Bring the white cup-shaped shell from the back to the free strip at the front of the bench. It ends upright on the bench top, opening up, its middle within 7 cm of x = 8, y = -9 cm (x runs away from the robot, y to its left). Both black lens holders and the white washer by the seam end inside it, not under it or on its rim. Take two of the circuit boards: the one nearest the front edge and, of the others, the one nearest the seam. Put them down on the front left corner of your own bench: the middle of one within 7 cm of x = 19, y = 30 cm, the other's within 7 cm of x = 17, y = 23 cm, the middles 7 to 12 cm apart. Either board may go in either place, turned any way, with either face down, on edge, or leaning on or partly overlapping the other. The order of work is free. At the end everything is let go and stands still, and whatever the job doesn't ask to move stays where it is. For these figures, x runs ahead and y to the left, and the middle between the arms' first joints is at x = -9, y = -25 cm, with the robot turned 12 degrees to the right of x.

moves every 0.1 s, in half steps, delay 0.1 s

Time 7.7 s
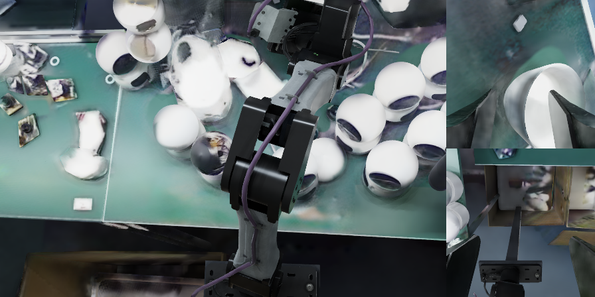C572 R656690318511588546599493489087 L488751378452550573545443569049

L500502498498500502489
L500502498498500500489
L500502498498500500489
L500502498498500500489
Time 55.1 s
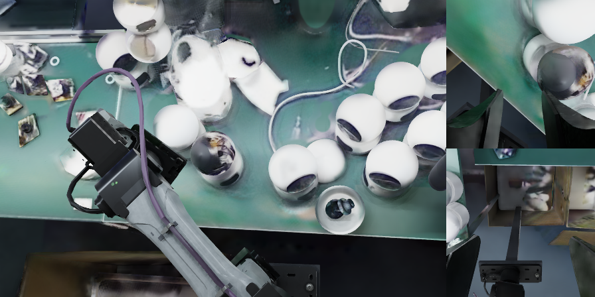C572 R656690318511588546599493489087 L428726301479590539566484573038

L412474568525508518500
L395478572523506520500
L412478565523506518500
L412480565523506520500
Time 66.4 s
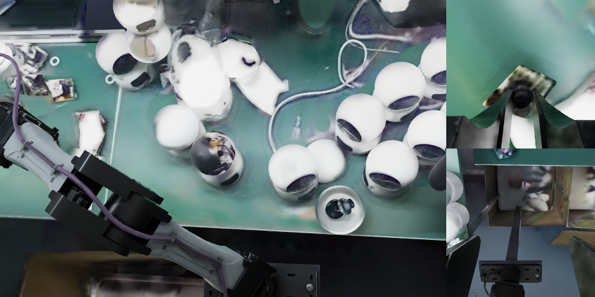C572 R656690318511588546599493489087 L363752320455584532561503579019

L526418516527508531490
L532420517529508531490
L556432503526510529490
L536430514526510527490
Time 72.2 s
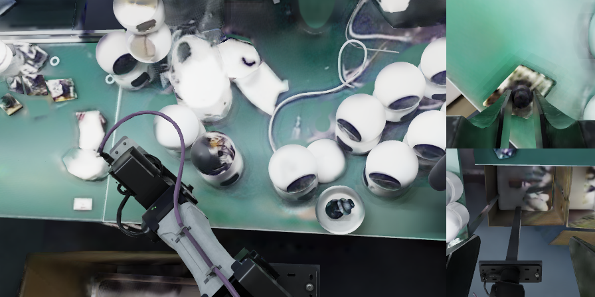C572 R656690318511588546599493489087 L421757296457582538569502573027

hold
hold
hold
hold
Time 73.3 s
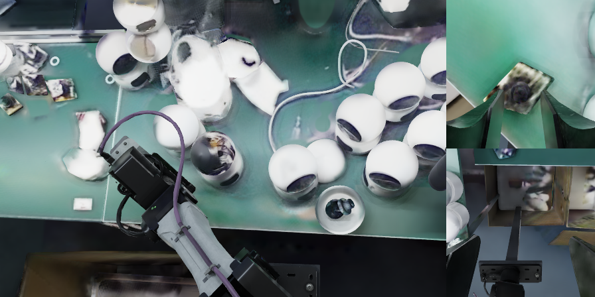C572 R656690318511588546599493489087 L421757297457582539569502572035

L489456506528498529500
L477468518519502521500
L462468534513506516500
L442470555508510511500
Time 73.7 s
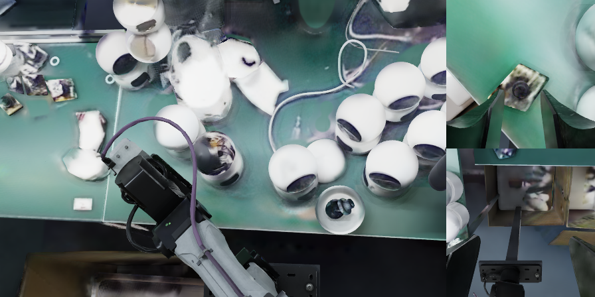C572 R656690318511588546599493489087 L421751297450573546569501572035

L425464573508514511500
L416460579510514514500
L414462581510516516500
L411462583510516516500
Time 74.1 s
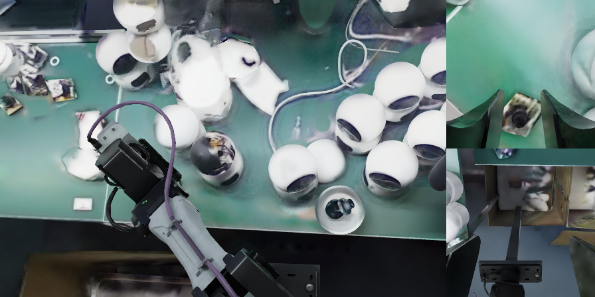C572 R656690318511588546599493489087 L414751305455576547574502568035

L409468582508516513500
L429470563508512511500
L431472562506512511500
L429474563505514509500
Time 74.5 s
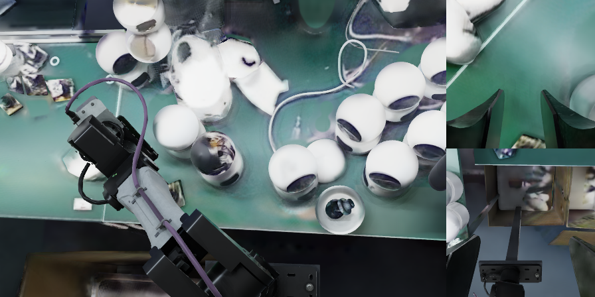C572 R656690318511588546599493489087 L404750315458575550578502562035

L419480572503514509500
L439484553503512507500
L443488547499512504500
L441490549498512502500
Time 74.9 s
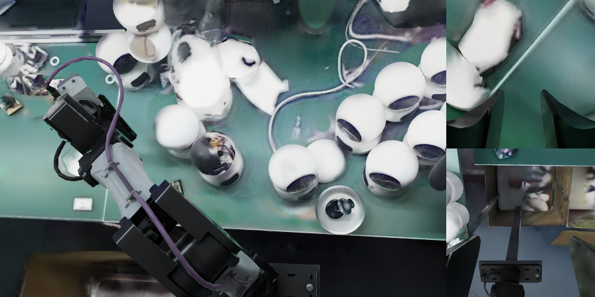C572 R656690318511588546599493489087 L394748326460574554582504557035

L429492559496514501500
L449498540496512499500
L453500537496512499500
L451502539494512497500
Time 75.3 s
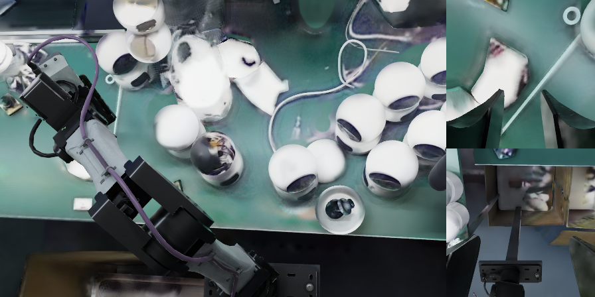C572 R656690318511588546599493489087 L385747335463574555586505552035

L439500553494514497500
L453502539494512497500
L456504533492512497500
L456506533491512494500
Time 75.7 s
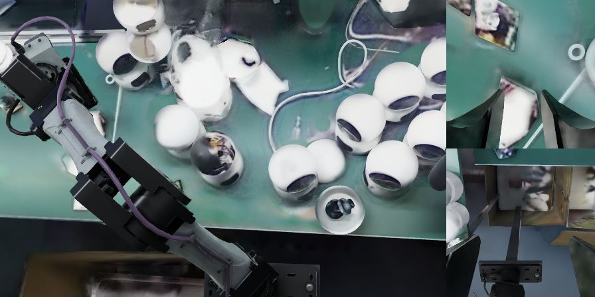C572 R656690318511588546599493489087 L376746344466575556589505546035

L449506540493512495500
L456510533493512495500
L468514519491510494500
L476514512491508494500
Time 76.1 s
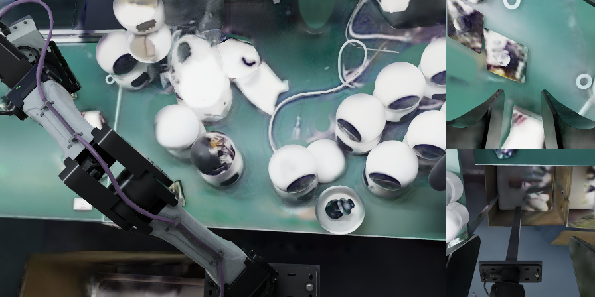C572 R656690318511588546599493489087 L368746353469576557591506541035

L480514509493508495500
L483512505493506495500
L487512504495506495500
L488512502495504495500
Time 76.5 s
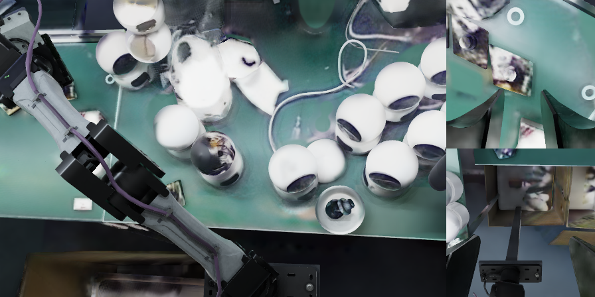C572 R656690318511588546599493489087 L364746356471577556592506538035

L488514502495504495500
L486514502497504495500
L488514502497504495500
L492514497497502495500
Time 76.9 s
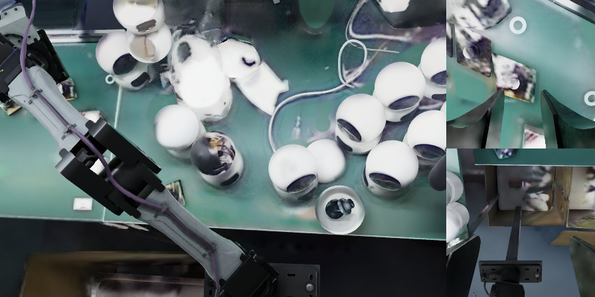C572 R656690318511588546599493489087 L363746358473578556593506536035

L493512493
L495512491
L493510493
L493510493
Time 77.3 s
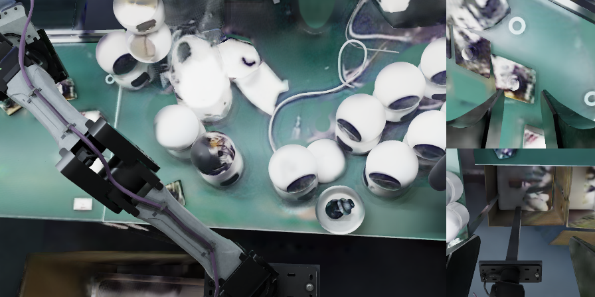C572 R656690318511588546599493489087 L363746358474579556593505536035

L493510495
L493510495
L496508497
hold
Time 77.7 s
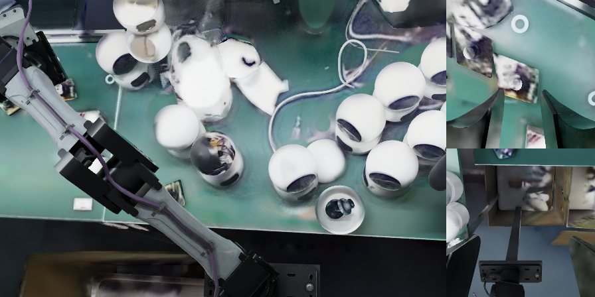C572 R656690318511588546599493489087 L362748357474579555593505536035

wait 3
L496510497498500500500
L492522497498498498500
L490534496497498495500
L491542494495498495500
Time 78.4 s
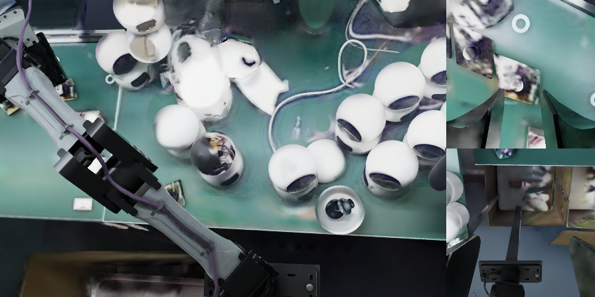C572 R656690318511588546599493489087 L361750357475580555593504536035

L493534495
L497526495
L496518497498498498500
L496520497
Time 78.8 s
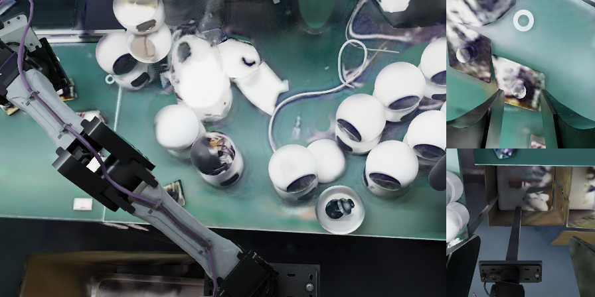C572 R656690318511588546599493489087 L361754357476581553593503536035

L496526499496498497500
L496526499
L496524499
L496516497
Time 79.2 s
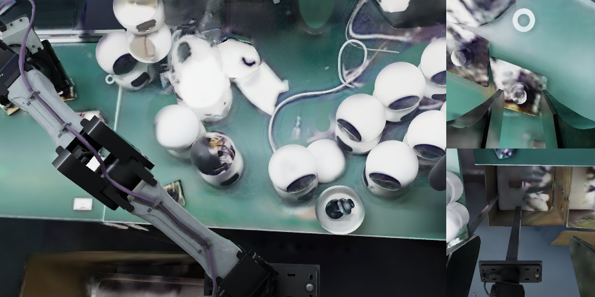C572 R656690318511588546599493489087 L361757357478582552593502536035

L496512497
L496512499
L496512497
L496510499
L496512497
L496510497
L496508499
L496508499
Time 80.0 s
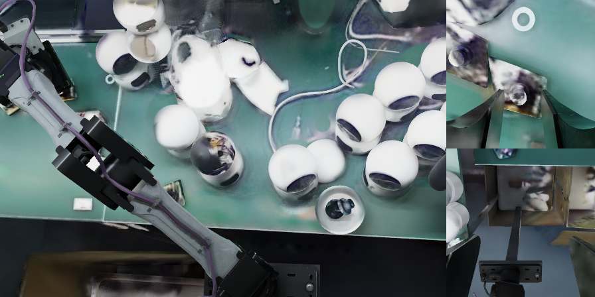C572 R656690318511588546599493489087 L361758357478582552593502536035

L496508497
L498506498
hold
hold
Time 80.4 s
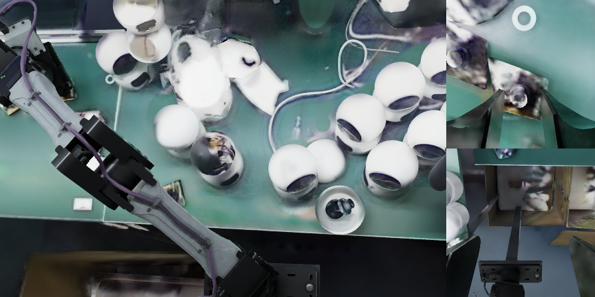C572 R656690318511588546599493489087 L361759356478583552593502536035

L498496500
hold
hold
L498498500498500500465
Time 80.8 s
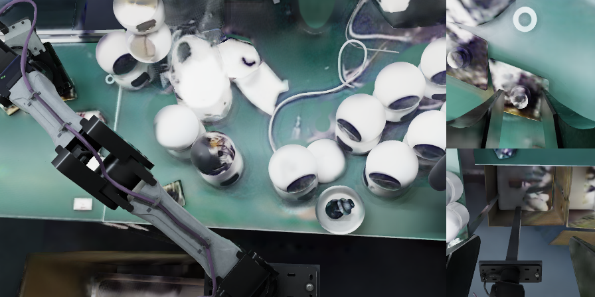C572 R656690318511588546599493489087 L361759357477582552593502537035

L500498500498500500465
L500496500500500500482
L500498500500500498483
L500498500500500498483
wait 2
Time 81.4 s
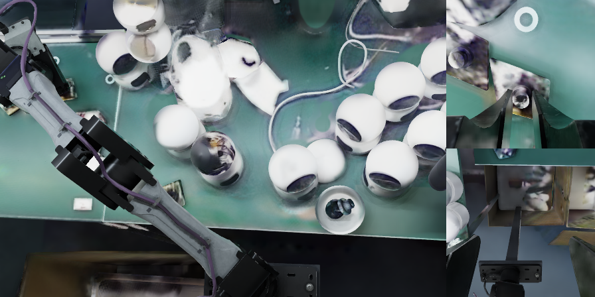C572 R656690318511588546599493489087 L360759357477582552593503537019

hold
hold
L502498498
L504498499
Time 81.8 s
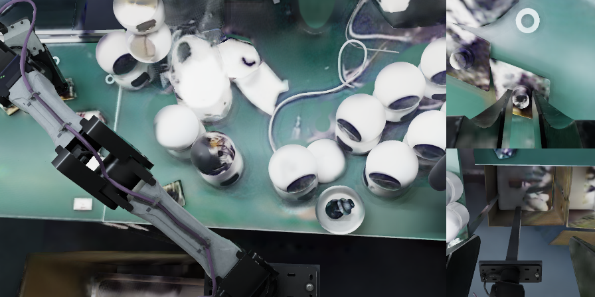C572 R656690318511588546599493489087 L360759357477582552593503537019

L504498499
L504498501
L504498501
L504498499
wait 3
L507468497504500503490
L509438493507500507490
L518422479508506511490
